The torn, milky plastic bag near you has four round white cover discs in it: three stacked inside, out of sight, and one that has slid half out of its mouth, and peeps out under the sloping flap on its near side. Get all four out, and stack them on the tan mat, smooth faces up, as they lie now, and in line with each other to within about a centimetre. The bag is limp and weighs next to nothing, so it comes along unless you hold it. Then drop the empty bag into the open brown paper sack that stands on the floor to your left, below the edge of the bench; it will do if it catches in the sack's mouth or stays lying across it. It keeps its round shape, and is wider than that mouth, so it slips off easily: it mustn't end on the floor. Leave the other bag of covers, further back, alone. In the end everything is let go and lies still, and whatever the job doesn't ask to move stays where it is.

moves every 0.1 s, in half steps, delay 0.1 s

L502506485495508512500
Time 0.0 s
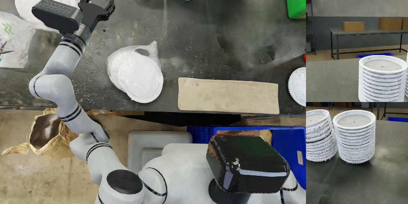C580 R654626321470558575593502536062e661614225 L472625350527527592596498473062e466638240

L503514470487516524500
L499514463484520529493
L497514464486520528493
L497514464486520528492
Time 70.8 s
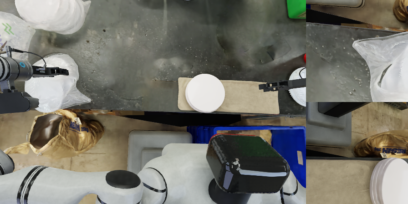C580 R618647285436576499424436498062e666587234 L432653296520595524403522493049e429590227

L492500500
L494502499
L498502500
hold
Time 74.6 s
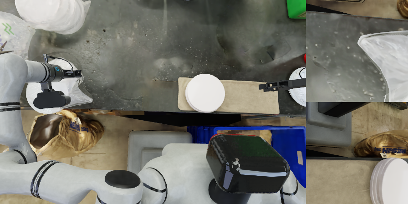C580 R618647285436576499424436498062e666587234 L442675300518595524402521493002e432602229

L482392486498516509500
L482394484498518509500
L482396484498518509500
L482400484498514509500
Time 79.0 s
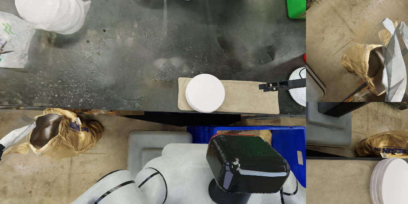C580 R618647285436576499424436498062e666587234 L402640234495600504424493564002e436571190

L498572507
L498574509
L499544506
L500544508
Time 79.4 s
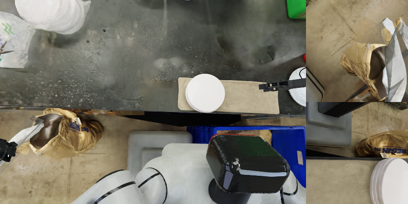C580 R618647285436576499424436498062e666587234 L402654235495600504423493564002e435579189

L497562511
L501572512
L500542510
L500544510e499540504
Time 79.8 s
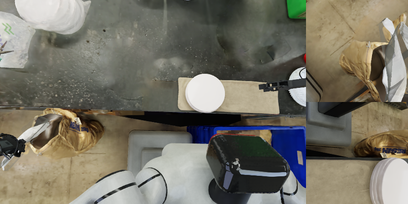C580 R618647285436576499424436498062e666587234 L402666236495600504423493564002e435587189

L497562511e500550508
L501576514
L500544510
L500544510
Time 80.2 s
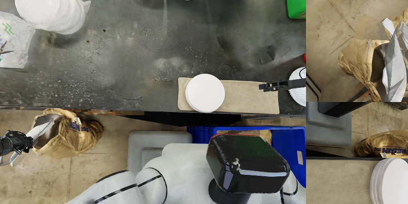C580 R618647285436576499424436498062e666587234 L402677238495600504423493564002e435594191

L495562512
L499564513
L498562515
L495570514
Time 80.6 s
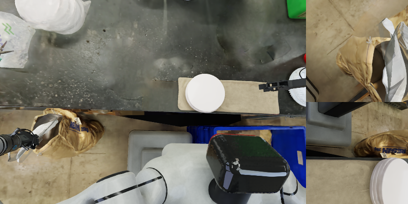C580 R618647285436576499424436498062e666587234 L400688239495600504423493564002e435600193

L499554511
L497552513
L495560512
L501546512
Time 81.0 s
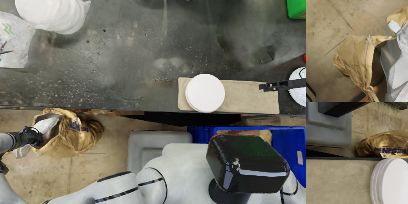C580 R618647285436576499424436498062e666587234 L399699240495600504423493564002e436606197

L499538511
L497538511
L500538510
L500526510
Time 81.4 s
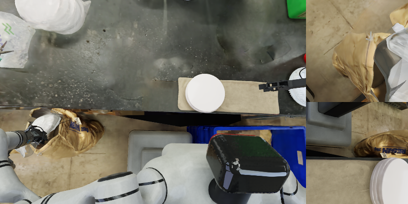C580 R618647285436576499424436498062e666587234 L398707241495600504423493564001e436611200

L500522510
L502520508
L501518506
L501518506
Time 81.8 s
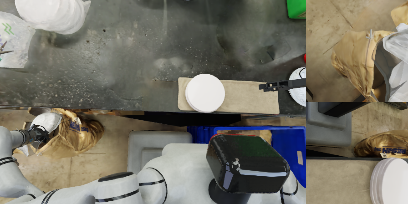C580 R618647285436576499424436498062e666587234 L398712242495600504423493564001e437613202

L501516506
L501514506
L501514506
L501510506
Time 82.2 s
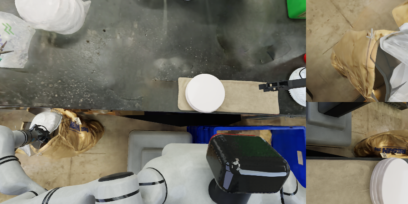C580 R618647285436576499424436498062e666587234 L398714242495600504423493563001e437614203

L501506506
L501504506
L501504506
L501502506
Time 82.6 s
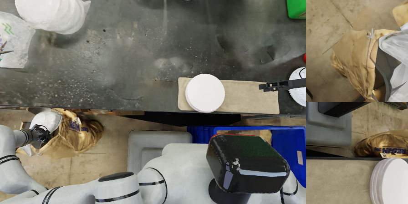C580 R618647285436576499424436498062e666587234 L398715242495600504423493564001e437615203

L501502506
L501502504
hold
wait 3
L500500500500500500528
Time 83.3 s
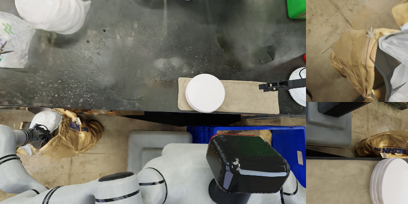C580 R618647285436576499424436498062e666587234 L398715242495600505423493564001e438615204

L500500500500500500528
L501500498500500500521
L501500498500500500505
hold
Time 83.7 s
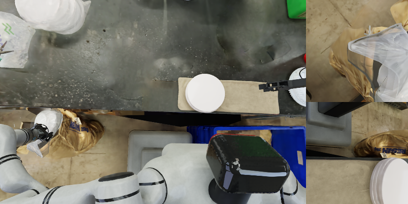C580 R618647285436576499424436498062e666587234 L398715243495600505424493564027e438615203

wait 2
L503468495500500500508
L506436492500500500508
L505418486499500502511
L508416482498500500507
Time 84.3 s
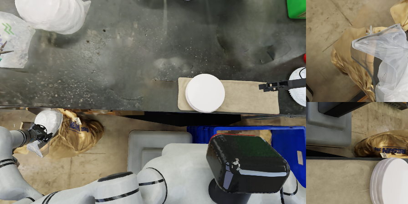C580 R618647285436576499424436498062e666587234 L400705242495600506423492563036e437610198

L516410480498502500505
L523402478
L530398478
L529398476
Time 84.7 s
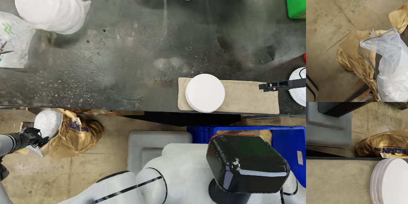C580 R618647285436576499424436498062e666587234 L405688240495600506423492564039e436601191

L522420480
L516442482
L510470489
L501492494
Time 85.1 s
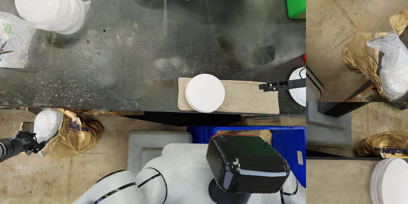C580 R618647285436576499424436498062e666587234 L409673237495600505423493564039e437592186

hold
hold
hold
hold
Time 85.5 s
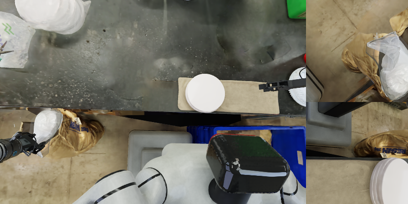C580 R618647285436576499424436498062e666587234 L409673237495600505423493564039e437591186

hold
hold
hold
hold
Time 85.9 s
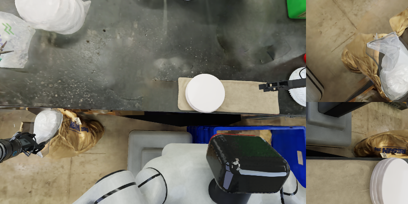C580 R618647285436576499424436498062e666587234 L409673237495600505424493564039e437591186

hold
hold
hold
hold
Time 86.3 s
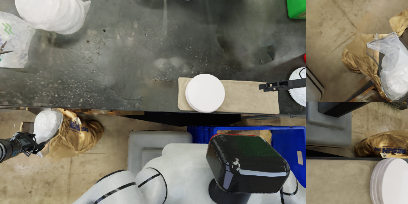C580 R618647285436576499424436498062e666587234 L409673237495600505424493564039e437591186

done
